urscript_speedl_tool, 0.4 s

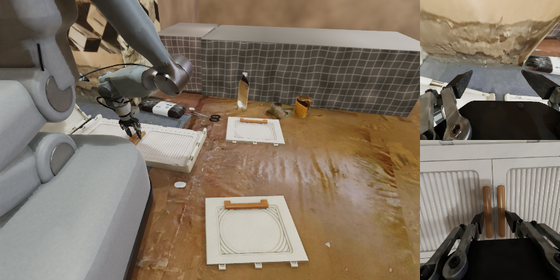R -369 626 904, 11 98 15, 97 -7 -24, 47. L -696 427 1154, 12 57 81, 99 2 -16, 101. Camera 666, 0 58 81, 100 0 0

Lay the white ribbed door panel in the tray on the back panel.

speedl(in_tool([0.002, -0.001, 0.001, 0.00, 0.00, 0.00]), a=5) # right
rq_move(91) # right
speedl(in_tool([0.000, 0.000, 0.000, 0.00, 0.00, 0.00]), a=5) # left
rq_move(0) # left
